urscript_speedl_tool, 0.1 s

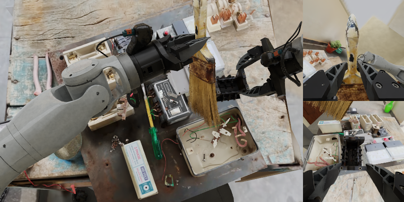R 243 825 304, -65 75 -11, -18 -1 98, 64. L 103 638 327, 88 8 46, 38 -70 -61, 28. Camera 946, 0 96 29, 100 0 0

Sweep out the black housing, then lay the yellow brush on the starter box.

speedl(in_tool([0.000, 0.000, 0.000, 0.00, 0.00, 0.00]), a=5) # right
rq_move(182) # right
speedl(in_tool([0.034, 0.061, 0.138, -0.58, 0.10, 0.21]), a=5) # left
rq_move(255) # left
